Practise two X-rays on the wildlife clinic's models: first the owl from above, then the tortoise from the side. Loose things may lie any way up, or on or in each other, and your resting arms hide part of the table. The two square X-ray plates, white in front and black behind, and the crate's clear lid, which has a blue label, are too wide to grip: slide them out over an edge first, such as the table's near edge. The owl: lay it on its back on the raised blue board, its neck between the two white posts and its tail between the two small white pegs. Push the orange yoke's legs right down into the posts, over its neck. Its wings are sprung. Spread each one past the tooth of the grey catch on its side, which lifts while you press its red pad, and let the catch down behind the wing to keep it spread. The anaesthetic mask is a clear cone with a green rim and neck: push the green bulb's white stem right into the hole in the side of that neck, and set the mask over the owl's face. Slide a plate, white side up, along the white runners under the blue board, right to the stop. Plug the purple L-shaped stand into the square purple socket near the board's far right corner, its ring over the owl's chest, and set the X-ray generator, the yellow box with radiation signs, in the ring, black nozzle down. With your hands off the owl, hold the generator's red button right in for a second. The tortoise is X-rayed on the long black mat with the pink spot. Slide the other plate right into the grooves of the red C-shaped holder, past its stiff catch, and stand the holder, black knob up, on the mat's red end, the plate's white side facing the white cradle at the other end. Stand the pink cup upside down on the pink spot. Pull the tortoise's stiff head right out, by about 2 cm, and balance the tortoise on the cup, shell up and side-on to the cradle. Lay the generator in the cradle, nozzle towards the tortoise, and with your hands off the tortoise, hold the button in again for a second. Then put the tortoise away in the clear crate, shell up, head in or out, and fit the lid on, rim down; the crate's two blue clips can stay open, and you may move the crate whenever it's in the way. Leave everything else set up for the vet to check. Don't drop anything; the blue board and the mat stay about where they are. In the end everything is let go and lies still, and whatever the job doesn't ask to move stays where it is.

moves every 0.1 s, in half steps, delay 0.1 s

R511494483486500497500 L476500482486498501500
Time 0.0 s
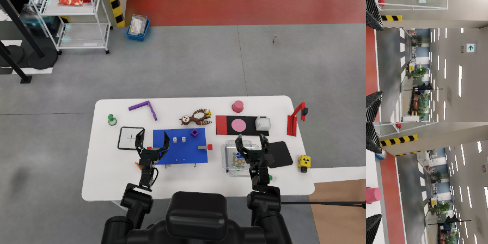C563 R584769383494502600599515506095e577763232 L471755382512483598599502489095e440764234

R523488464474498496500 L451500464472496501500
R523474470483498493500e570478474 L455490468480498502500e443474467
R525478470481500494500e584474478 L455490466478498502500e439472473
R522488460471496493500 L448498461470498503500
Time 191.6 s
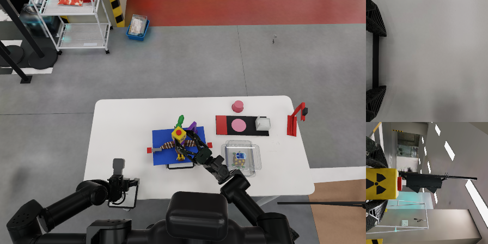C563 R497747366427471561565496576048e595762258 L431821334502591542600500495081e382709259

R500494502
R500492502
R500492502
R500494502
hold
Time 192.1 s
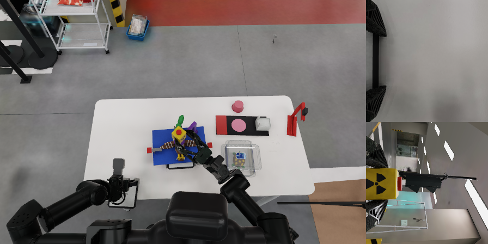C563 R497747366427470561565496576048e595762258 L431821334502591542600500495081e382709259

hold
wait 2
R500512502
R498524504
R498530504
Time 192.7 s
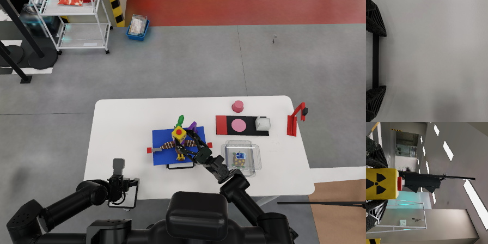C563 R497748367427469561565495576048e594762259 L431821334502591542600500495081e382709259

R498526500
R498524500
R498522500
R498520500
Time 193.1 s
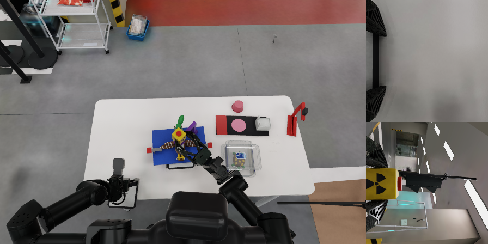C563 R497752367427470561565495576048e592763259 L431821334502591542600500495081e382709259

R500518500
R498514500
R500510500
R498508498
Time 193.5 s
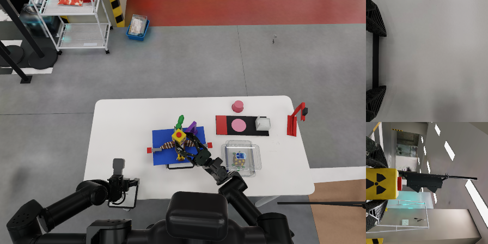C563 R497755367427470561565496576048e591763259 L431821334502591542600500495081e382709259

R500508500
R498508500e507498507
R500506500e507498507
R500504498
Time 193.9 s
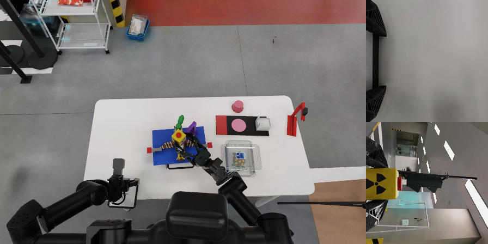C563 R497756367427469561565496576048e591763260 L431821334502591542600500495081e382709259

hold
hold
hold
R500502500500500500517
R500502500500500500517
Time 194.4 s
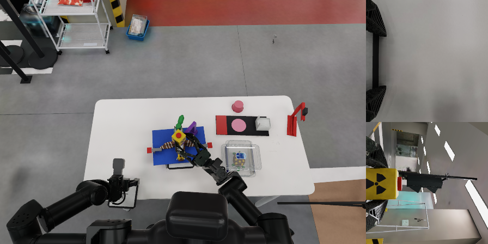C563 R497757367427470561565495576048e591763260 L431821334502591542600500495081e382709259

R500502500500500500515
R500504500498500500507
hold
hold
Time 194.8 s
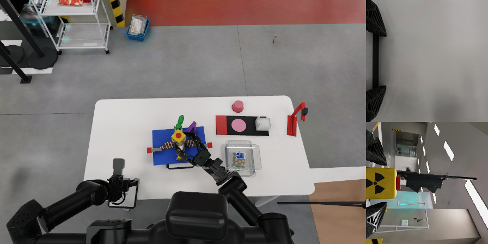C563 R497756367427469561565496576063e592763260 L431821334502591542600500495081e382709259

hold
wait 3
R522504482 L500478504502500500500
R547510462 L501454510
R547512466 L500450520
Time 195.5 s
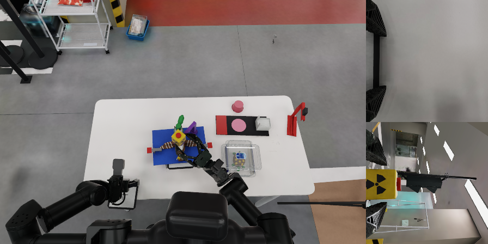C563 R499757365427469561565496576063e594762258 L431819333502592540600500495081e382707259

R533490461495498490500 L494440523509494487500
R524464450492498483500 L487434509510488477500
R515444446490496477460 L474454504512484475460
R501440450488496475460 L478482500510484475460
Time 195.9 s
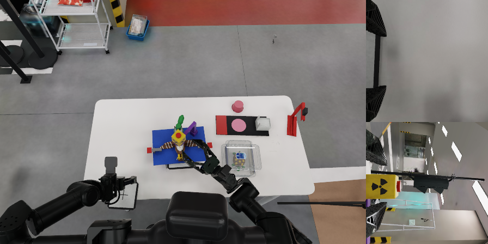C563 R505755356425479562564495576060e606756251 L430809334510589544599489500078e380696256

R497442462492496481460 L482496496506488481460
R495442462490496479462 L478494500508488479470
R495442462486496473474 L478494502509484471484
R493444468494494482487e531472513 L474498502507488483491
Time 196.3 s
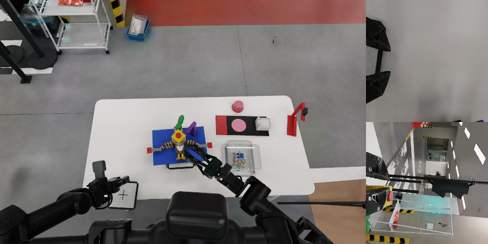C563 R505746349422499562562493578007e619747251 L428808332522584549595471508033e380689253

R493458489494496482500e513488533 L476496500508488481500
R494474503486498475500 L482490502511484471500
R492466521489496471500 L465498489509480471500
R492478543491496471500 L471498487511480469500
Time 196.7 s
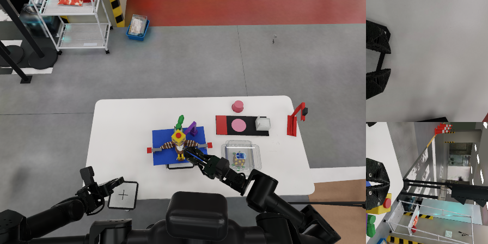C563 R503742346421520558558492581000e622744261 L424808330532577556587453516027e380686251

R490492563489496471500 L470496479511480469500
R489500573489496471500 L469498473509482469500
R487504577488496473500 L471498465509482469500
R485508576488496473500 L470498461511482471500
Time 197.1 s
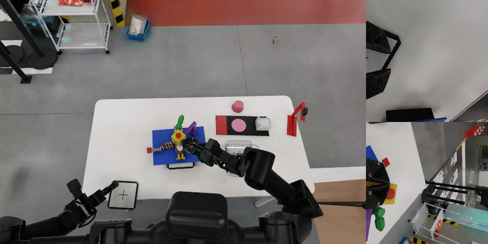C563 R502745357427544552553489584000e612745285 L420807325541564566570432523027e380687250

R488500549493498485500 L484500473507490483500
R490490519 L483500467507490483500
R496496502e521476508 L482492459512484473500
Re527472508 L474502436509482469500
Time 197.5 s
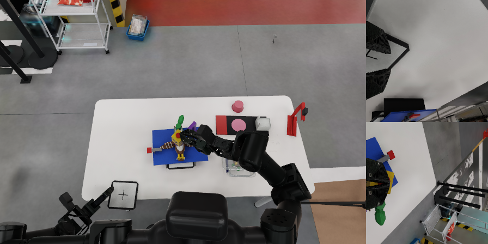C563 R500746364430552549551488585000e605741299 L416806317544552573554419525027e380689249

R507502505 L476502436509482469500
L485504463505490484500
L489504469505492486500
Re518480504 L485492471508490481500
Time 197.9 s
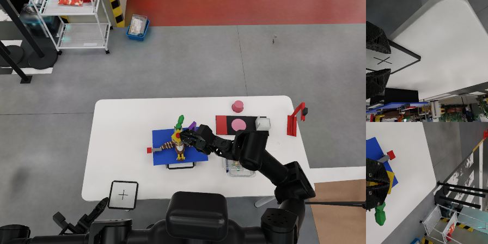C563 R500746364430553549551488585000e607738299 L412807306545540580535410526027e380695249

Re522478504 L487502463504492482500
R507502505 L490500481505496489500
L493504489505496491500
L493504489505494489500
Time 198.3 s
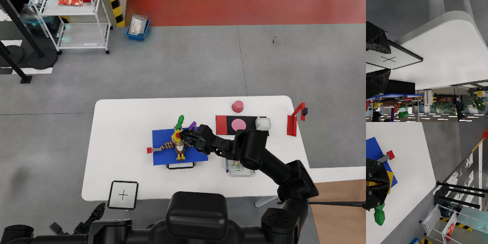C563 R500746364430552549551488585000e609736300 L410807299544533583523406525027e381699248

L495506488505494491500
L495504492505496493500
Re512486501 L495504494503498494500
Re512486501 L493504495503498494500
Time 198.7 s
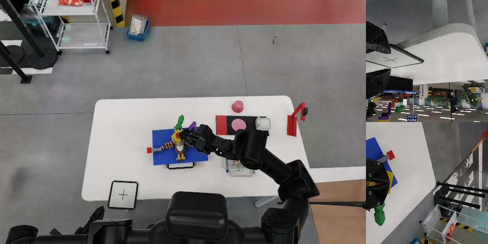C563 R500745364430552549551488585000e610735300 L409808296543528586515404524027e381704248

L493502495505496493500
L496502496504496496500
L498502500
L501498506
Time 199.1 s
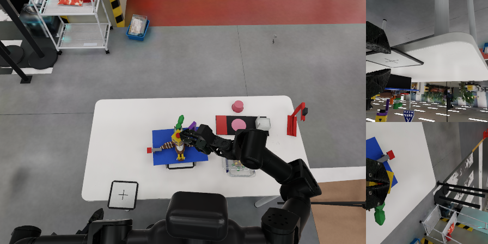C563 R500746365430553549551488585000e611734300 L408809294542526587511403524027e382706248

L501496508
L501496508
L501496508
L501496508
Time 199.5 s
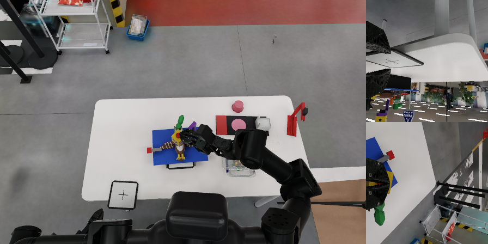C563 R500745364430553549551488585000e611734300 L408809294542526587510403524027e382707248

L501496508
L501498506
L501498506
hold
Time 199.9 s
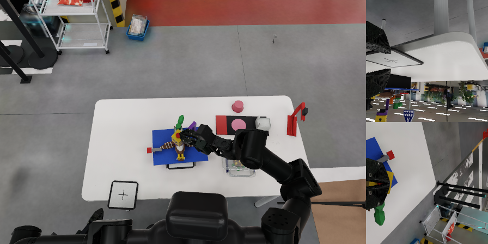C563 R500745364430553549551488585000e611734300 L408809294542525587511403523027e382707248

hold
hold
hold
R496510502
R494518503
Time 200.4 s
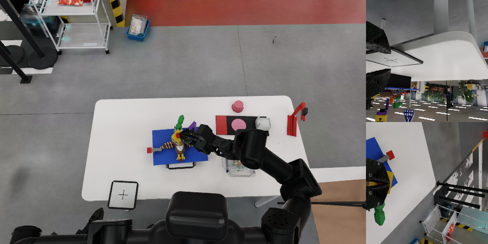C563 R500746365430552549551488585000e611734300 L408809294542525587511403523027e382707248

R494522501
R496518500
R498514500
R500512498
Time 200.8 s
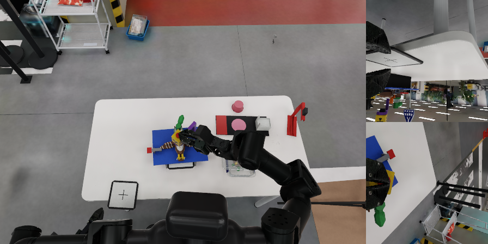C563 R499748365430552549551488585000e611734300 L408809295542525587511403523027e382707248

R500512498
R502514498
R502514498
R502516498
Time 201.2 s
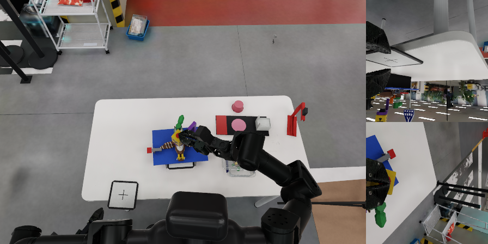C563 R499750366430552549551488585000e612735299 L408809295542525587511403523027e382707248

R502512496
R502512496
R502512496
R502512496
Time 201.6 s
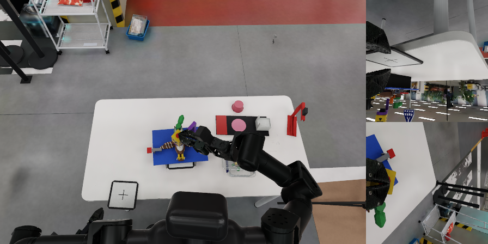C563 R499750366430551550551488585000e612735298 L408809295542525587511403523027e382708248

R502512496
R502512496
R502510496
R502510496
R502510496
R502510496
R502510496
R502510496
R502510496
R502510496
R502510496
R502510496
R502510496
R502510496
R502510496
R502510496
R502510496
R502510496
R502510496
R507486491 L504516502513500493500
R511464489 L508530503525500488500
R536464499504506502536 L516542501523500488500
R559472513509514505536 L510538499519500490500
R569494512504514502530 L506530499517500492500
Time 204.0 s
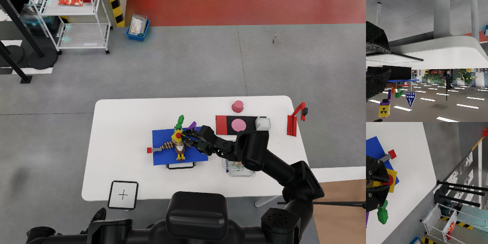C563 R504747364431552551553488584014e614734297 L409813296543508590504400507027e386722249

R568500514504514504512 L511522511510500495500
R570502518504516504500 L516514523506500495500
R576510515502516504500 L517508533506500495500
R549502512502510502500 L514504523
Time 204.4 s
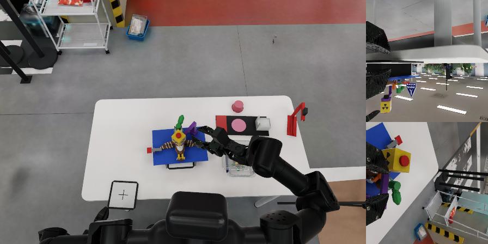C563 R518748367436549559562487577035e624732287 L411817299543500590500400500027e391731249

R549506510502512502500 L510502517e501502490
R560502515504514504500 L509500515e499498488
R576510517504516504500 L505498516
R549506510504510502500e520490458 L507500509
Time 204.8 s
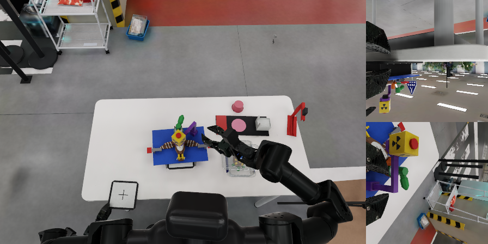C563 R527749370440548565568488572035e630729279 L413817303544499590500400498027e392733248

R549508508502510502500e516492460 L504500502
R557502513504514504500
R574508517504516502500
R549506512502510502500
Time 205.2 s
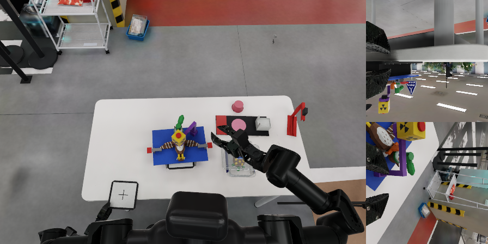C563 R541751372446545571575487565035e635725268 L414817304543499590500400499027e392732248

R551506511502510502500 L502500500500500500473
R562504514504514504500 L502500500500500500473
R576510517504518502500 L502500500500500500482
R549508510502512502500 Le501500488
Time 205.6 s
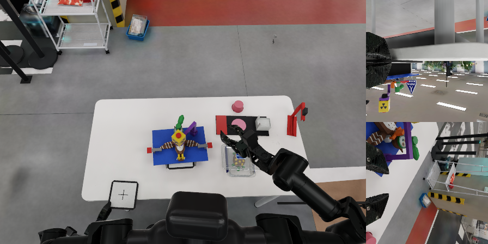C563 R550753375451543576580487559035e638721262 L414817304543498590499400498004e392732248

R549504512502510502500 Le501500486
R562502516504512504500 L498502496
R574506519504516504500 L498502496
R549506512502512504500
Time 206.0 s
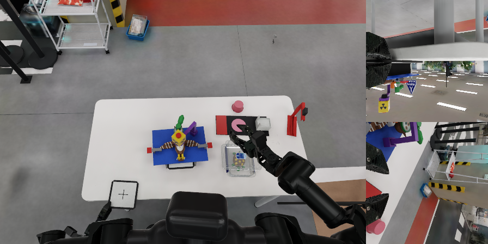C563 R562755377457541580585487552035e639719256 L414817304543498590500400498005e392732247

R547502512504512504500
R560500515504514504500
R574506517504516504500
R549500514504512504500
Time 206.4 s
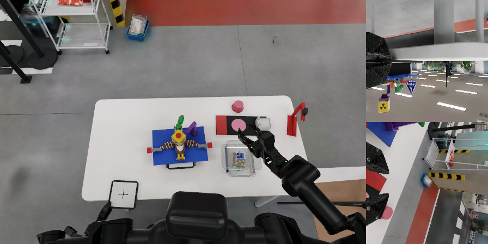C563 R575758380465539585590488542035e638722250 L414817304543498590499400498005e392732247

R549502512502512504500
R562500516504514504500
R576504519506516503500e486524477
R549502512504512504500e488520483 Le501502488
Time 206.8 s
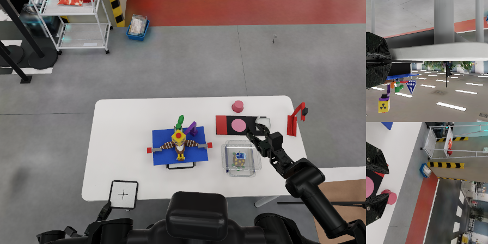C563 R585759382471538588593489535035e637723246 L414817304543498590499400498005e392732247

R549500514504512504500 Le501502486
R562500516504514504500
R578504519504516504500
R551500513504512504500
